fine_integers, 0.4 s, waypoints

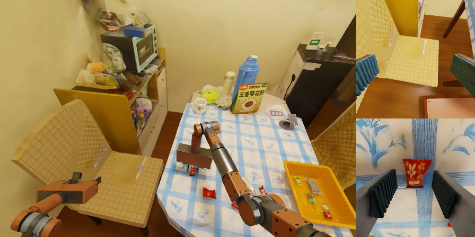R 517 -71 30, 0 1 -100, -26 -97 -1, 43. L 409 380 127, 73 -1 -68, -1 -100 0, 88. Base. Camera 60 2 791, 74 0 -67, 0 -100 0
51706,-7130,3038,-31093,4065,31,4283,40882,38027,12651,28764,-96,12441,8800,0,0,0

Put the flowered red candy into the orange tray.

51672,-7177,1640,-31121,4061,43,2079,40887,38040,12657,28771,-85,12430,8800,0,0,0
